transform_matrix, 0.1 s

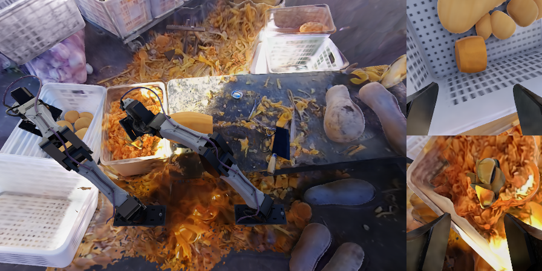R 347 292 366, 41 66 -63, 76 -63 -17, 61. L 380 684 355, 25 53 -81, 94 -32 9, 87. Camera -148 -10 1193, 49 -1 -87, -1 -100 0
right matrix: 0.507 0.759 0.409 0.347 0.407 -0.629 0.663 0.292 0.760 -0.170 -0.628 0.366; gripper: 0.061
left matrix: 0.207 0.945 0.254 0.380 0.790 -0.315 0.526 0.684 0.577 0.092 -0.811 0.355; gripper: 0.087

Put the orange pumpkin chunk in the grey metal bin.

right matrix: 0.512 0.758 0.405 0.346 0.413 -0.631 0.657 0.290 0.753 -0.168 -0.636 0.363
left matrix: 0.208 0.945 0.253 0.379 0.789 -0.315 0.527 0.684 0.578 0.090 -0.811 0.355
